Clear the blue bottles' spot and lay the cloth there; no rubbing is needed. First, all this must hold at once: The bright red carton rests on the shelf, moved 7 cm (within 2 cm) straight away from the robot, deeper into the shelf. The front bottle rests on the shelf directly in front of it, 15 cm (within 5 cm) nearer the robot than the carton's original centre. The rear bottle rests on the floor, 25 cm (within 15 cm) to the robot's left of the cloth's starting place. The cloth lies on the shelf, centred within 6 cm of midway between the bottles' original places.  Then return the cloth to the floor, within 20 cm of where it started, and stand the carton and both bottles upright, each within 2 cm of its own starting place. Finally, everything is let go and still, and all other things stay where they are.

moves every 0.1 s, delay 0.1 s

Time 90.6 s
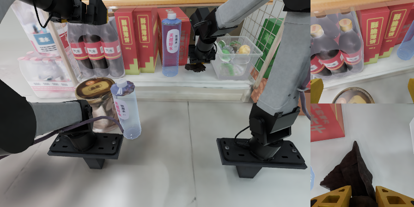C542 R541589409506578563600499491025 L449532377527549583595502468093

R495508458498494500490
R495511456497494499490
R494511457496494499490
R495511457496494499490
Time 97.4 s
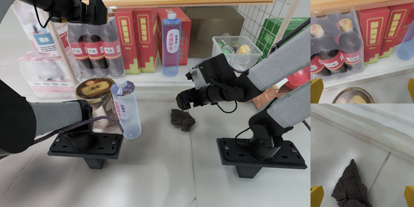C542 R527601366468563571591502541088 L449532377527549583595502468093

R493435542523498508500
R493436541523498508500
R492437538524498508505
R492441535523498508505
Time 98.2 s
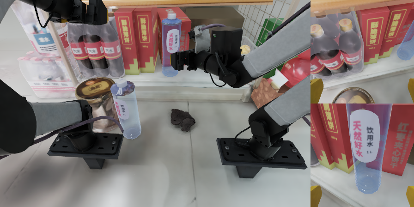C542 R521567388457514589590503543093 L449532377527549583595502468093

R501490508503500499500
R501489508503501499500
R501489508503501499500
R501489508503501500500
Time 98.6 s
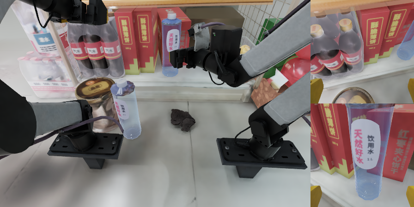C542 R520566389457512589590503543093 L449532377527549583595502468093

R501492506
R501496504
R500498502
hold
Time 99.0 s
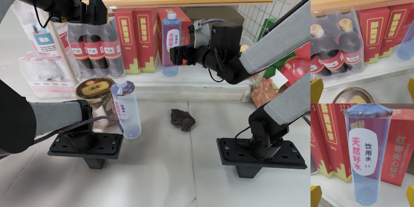C542 R520564391457510590590502543093 L449532377527549583595502468093

hold
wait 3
R495500514
R490501528
R487502536
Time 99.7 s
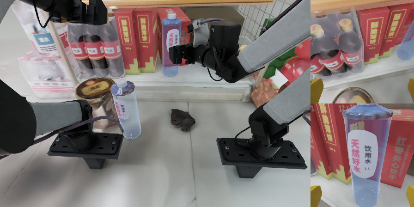C542 R519564394458510590590502543093 L449532377527549583595502468093

R486501535500500499500
R486500531
R488499527
R491500522
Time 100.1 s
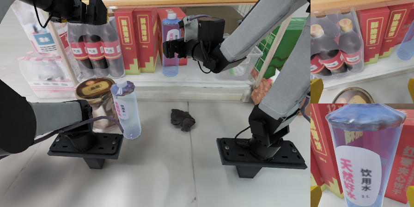C542 R514564406458511590591501542093 L449532377527549583595502468093

R495501514
R495500511
R495501510
R495501510
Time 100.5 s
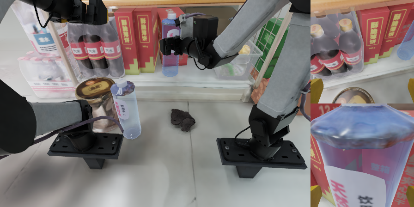C542 R512564412458510590591501542093 L449532377527549583595502468093

R496503509
R496503508
R497503508
R497503507
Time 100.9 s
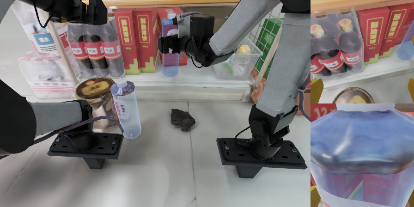C542 R510564415458510590591501542093 L449532377527549583595502468093

R498504506
R499504504
R500504502
R500504501
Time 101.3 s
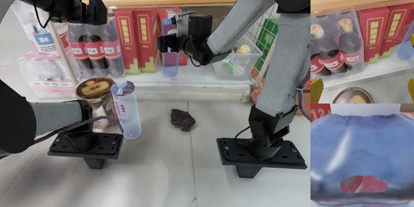C542 R509563417458510590591501542093 L449532377527549583595502468093

R500504500
R500504500
R500504500
R500504500
R500503500
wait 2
